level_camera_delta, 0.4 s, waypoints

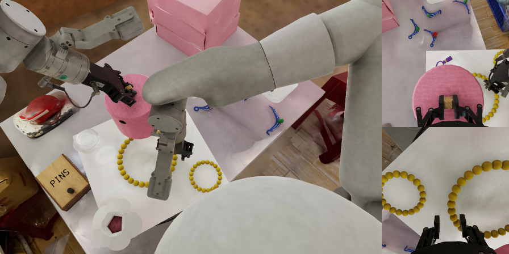R -40 643 215, -1 100 -4, -99 -1 14, 33. L -141 493 318, 44 87 24, 48 0 -87, 14. Camera 897, 0 91 42, 100 0 0

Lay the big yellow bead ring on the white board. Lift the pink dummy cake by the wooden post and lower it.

R527496494482511507501 L508519454500500500486
